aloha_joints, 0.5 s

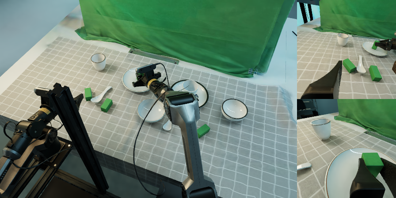R joints 35 138 -88 -37 -35 25, 481 111 58, 59 73 -34, 78 -63 0, 29. L joints 4 -1 3 -14 16 8, 180 293 150, 97 0 -25, 3 -99 12, 99. Camera -255 -230 875, 58 23 -78, 38 -92 0
[0.073, -0.016, 0.057, -0.248, 0.275, 0.132, 1.00, 0.605, 2.415, -1.537, -0.651, -0.611, 0.443, 0.29]

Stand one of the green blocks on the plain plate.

[0.073, -0.016, 0.057, -0.248, 0.275, 0.132, 0.96, 0.605, 2.419, -1.537, -0.650, -0.612, 0.443, 0.00]
